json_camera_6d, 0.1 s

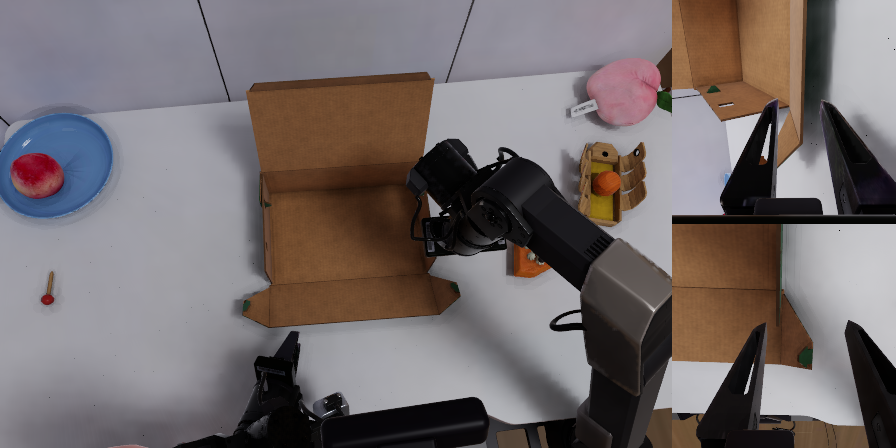R 166 29 792, -2 20 98, 99 -9 4, 47. L -60 174 799, 24 -62 74, 4 77 63, 26. Camera 870, 0 -34 -94
{"right": {"position": [0.166, 0.029, 0.792], "rotation": [-0.101, -0.976, 0.195, 0.995, -0.094, 0.044], "gripper": 0.047}, "left": {"position": [-0.060, 0.174, 0.799], "rotation": [0.970, 0.123, -0.211, 0.040, 0.773, 0.634], "gripper": 0.026}}

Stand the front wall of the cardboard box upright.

{"right": {"position": [0.168, 0.028, 0.795], "rotation": [-0.094, -0.975, 0.202, 0.995, -0.088, 0.037], "gripper": 0.048}, "left": {"position": [-0.060, 0.174, 0.799], "rotation": [0.970, 0.123, -0.211, 0.040, 0.773, 0.634], "gripper": 0.027}}
